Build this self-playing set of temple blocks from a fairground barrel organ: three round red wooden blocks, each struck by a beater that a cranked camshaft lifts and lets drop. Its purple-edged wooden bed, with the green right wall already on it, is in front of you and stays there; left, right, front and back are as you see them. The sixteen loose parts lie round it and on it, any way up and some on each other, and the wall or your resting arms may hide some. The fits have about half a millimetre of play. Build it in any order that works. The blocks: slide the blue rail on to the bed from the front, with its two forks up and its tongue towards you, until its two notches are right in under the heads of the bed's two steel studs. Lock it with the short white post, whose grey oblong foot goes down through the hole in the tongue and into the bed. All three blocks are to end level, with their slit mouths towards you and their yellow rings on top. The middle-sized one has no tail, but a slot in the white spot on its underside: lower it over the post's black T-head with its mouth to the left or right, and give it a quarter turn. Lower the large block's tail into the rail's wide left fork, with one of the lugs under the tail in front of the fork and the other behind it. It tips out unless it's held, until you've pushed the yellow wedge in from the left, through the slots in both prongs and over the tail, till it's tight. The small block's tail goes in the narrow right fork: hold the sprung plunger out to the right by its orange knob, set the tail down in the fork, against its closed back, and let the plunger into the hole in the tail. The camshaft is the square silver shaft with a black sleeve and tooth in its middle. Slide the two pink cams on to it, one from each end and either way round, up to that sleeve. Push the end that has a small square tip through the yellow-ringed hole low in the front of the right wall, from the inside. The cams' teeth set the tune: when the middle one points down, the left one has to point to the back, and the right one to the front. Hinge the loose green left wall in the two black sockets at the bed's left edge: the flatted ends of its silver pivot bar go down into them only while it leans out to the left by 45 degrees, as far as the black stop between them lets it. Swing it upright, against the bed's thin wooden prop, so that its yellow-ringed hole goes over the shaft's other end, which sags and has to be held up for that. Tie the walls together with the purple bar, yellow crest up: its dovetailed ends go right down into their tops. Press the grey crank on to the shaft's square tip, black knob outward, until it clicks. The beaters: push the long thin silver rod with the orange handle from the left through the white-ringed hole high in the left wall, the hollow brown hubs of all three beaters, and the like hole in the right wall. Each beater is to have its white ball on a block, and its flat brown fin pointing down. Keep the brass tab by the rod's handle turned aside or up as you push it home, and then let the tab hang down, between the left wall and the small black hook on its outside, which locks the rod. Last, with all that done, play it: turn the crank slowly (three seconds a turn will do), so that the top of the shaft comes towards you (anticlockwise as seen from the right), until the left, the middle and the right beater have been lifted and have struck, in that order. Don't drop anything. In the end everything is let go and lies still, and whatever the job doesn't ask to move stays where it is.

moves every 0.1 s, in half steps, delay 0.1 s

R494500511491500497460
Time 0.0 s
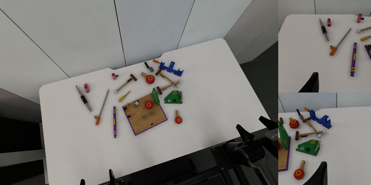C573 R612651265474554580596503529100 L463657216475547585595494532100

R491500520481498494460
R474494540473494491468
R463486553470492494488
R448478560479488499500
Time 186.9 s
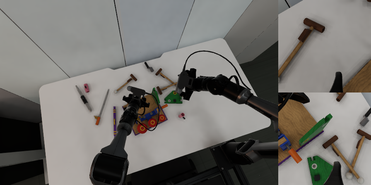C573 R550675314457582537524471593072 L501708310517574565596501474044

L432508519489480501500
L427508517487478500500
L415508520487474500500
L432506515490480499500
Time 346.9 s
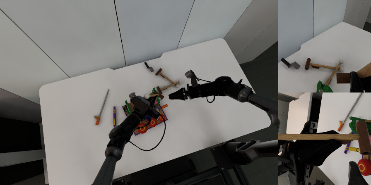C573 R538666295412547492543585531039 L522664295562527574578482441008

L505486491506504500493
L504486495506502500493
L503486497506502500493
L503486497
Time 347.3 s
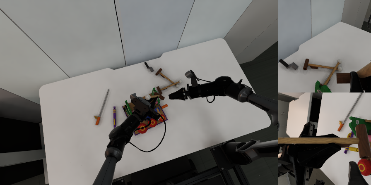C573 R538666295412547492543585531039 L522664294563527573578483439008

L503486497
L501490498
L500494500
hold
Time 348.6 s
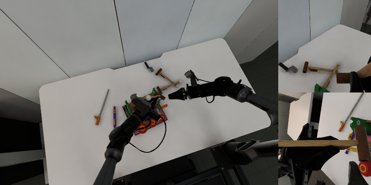C573 R537666295412546492542585531039 L523662294564525573577484438008

R484512503
R482512502
R480514502
R482512502
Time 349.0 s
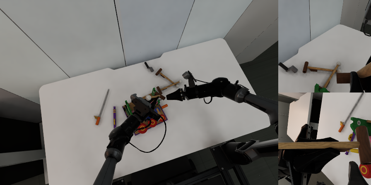C573 R535667294412547492542585530039 L523662294564525573577484438008

R482512504
R479510506
R477510505
R479508506
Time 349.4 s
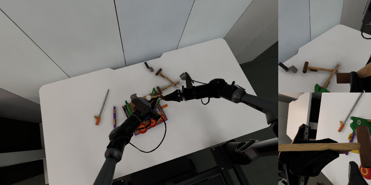C573 R533669294412547492543585530039 L523662294564525573577484438008

R481506506
R483504507
R487502506
R492502506
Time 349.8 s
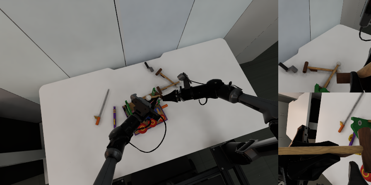C573 R531670294412547492543585530039 L523662294564525573577484438008

R492502506504500499462
R492502506504500499462
R494502506503500499477
R496502505503502499486
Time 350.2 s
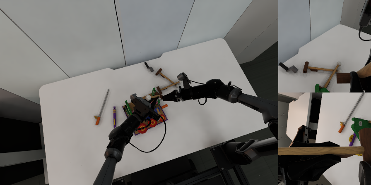C573 R530670294412547492543585530016 L522662294563525573577484438008

R496502505503502499486
R497502503503502499486
R499502504 L503500499
L505500498
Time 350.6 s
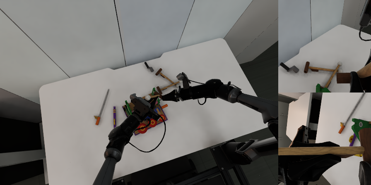C573 R530670294412547493543585531015 L522662294563525573577484439008

L505500498
L505500498
L505500498
L505500498
L505500498
L505500498
L503500497
L503498497
L503498497
L503498499
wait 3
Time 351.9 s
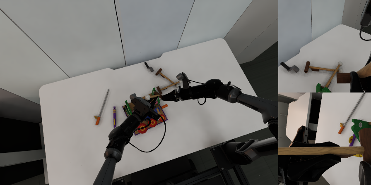C573 R530670294412547493543585531016 L522662294563525574578484439008

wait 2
L500500500
L495500502498498499493
L497500503498498499516
L497500503500498500516
L497500503500498500511
L489498507
L489500507
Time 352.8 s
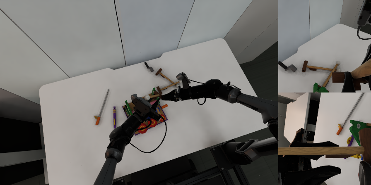C573 R530671295412548494544584532016 L523663293564526573577483439023

L489500507
L489498507
L490500505
L490500505
R499498496 L490500505
R499498496 L492500506
L494502504
L495502502
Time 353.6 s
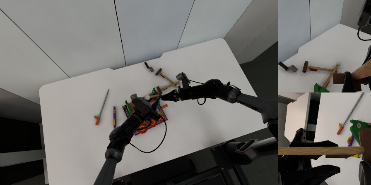C573 R529671295412548494544584531016 L523662294563525573577483439023

L497502503
hold
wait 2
L491498490
L483492482
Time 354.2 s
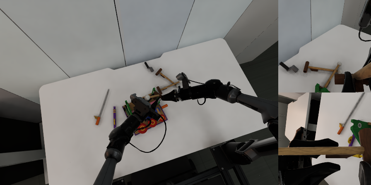C573 R529670294412547494543585531016 L522662294563525574578483439023

L470492471
L460498463499498504500
L446512486499490510500
L438522508499484515500
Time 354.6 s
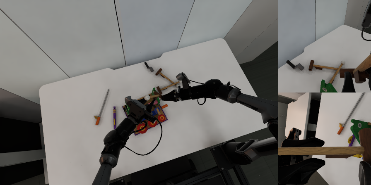C573 R529670294412547494543585531016 L516660291560525576580485441023

L445526519499482516500
L437532525496480518514
L431536529494476519514
L430538531494478519508
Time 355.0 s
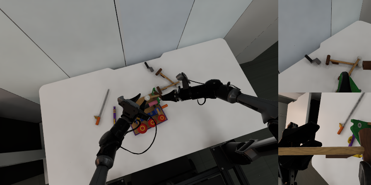C573 R529670294412547494543584531016 L506662294550529581586492450032

L426542530493476521500
L423544527491476520500
L424544525491478520500
L421544520489478520500
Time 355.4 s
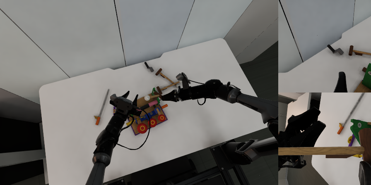C573 R529671294412547494543584531016 L494668299535537586592501462036

L420546517487478521500
L423548514485478520500
L422550507483480519500
L421554503481480519500
